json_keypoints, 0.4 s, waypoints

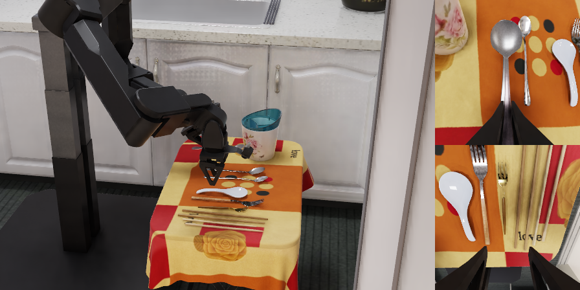R 484 -186 113, -1 0 -100, -1 -100 0, 49. L 429 46 91, 59 -7 -81, -2 -100 8, 9. Base. Camera 754 -1802 1052, -14 88 -46, 99 16 0
{"right": {"points": [485.3, -185.7, 233.2, 483.8, -151.5, 113.1, 483.4, -220.6, 113.3]}, "left": {"points": [358.2, 55.1, 187.6, 428.4, 32.1, 91.9, 429.0, 60.5, 89.8]}, "base": [0.0, 0.0, 0.000]}

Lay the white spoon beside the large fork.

{"right": {"points": [489.7, -208.6, 241.3, 488.2, -173.7, 121.2, 487.8, -244.2, 121.4]}, "left": {"points": [408.1, -20.2, 171.5, 480.7, -43.5, 78.2, 481.4, -23.6, 76.0]}, "base": [0.0, 0.0, -0.001]}
